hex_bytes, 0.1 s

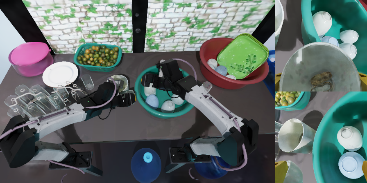R 80 623 469, -42 69 59, 90 42 14, 93. L -51 687 412, 62 58 53, 78 -55 -30, 72. Camera 854, 0 84 55, 100 0 0

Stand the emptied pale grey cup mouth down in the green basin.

82874482687787A84200486A7E57FD8007C9765A9C
